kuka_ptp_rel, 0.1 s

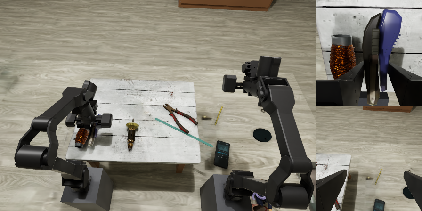R joints 0 69 74 -43 0 -1, 353 -313 579, 78 -1 -62, 0 -100 2, 86. L joints -3 81 54 -62 0 -5, 224 299 361, 0 0 -100, 4 -100 0, 31. Camera -174 7 1140, 57 1 -82, 5 -100 2

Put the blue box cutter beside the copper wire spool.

L: PTP_REL {A1 -3.57, A2 0.51, A3 -2.13, A4 2.57, A5 -0.09, A6 -2.82}
L: GRIP(0.0)
